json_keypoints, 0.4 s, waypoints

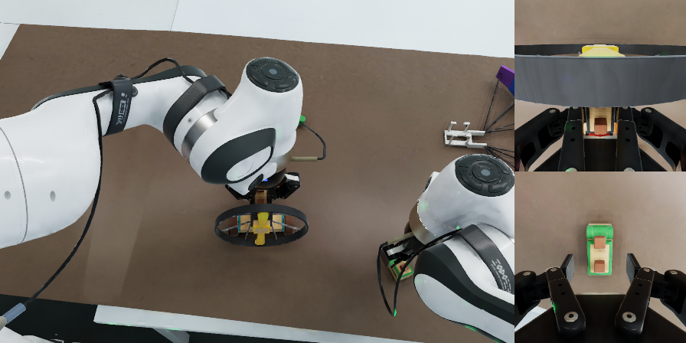R 275 -256 63, 0 0 -100, 44 -90 0, 60. L 336 42 131, -4 5 -100, -13 99 5, 32. Camera -7 8 859, 49 6 -87, 10 -99 -1
{"right": {"points": [274.5, -255.4, 182.7, 257.5, -219.3, 62.6, 292.5, -291.7, 62.8]}, "left": {"points": [341.3, 36.3, 251.2, 332.8, 67.4, 132.8, 339.5, 16.0, 130.2]}}

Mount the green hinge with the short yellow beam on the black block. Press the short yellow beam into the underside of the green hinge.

{"right": {"points": [275.5, -254.7, 184.2, 258.9, -218.5, 64.1, 293.9, -290.8, 64.3]}, "left": {"points": [349.8, 37.4, 243.2, 344.6, 51.7, 123.7, 346.8, 31.5, 122.9]}}
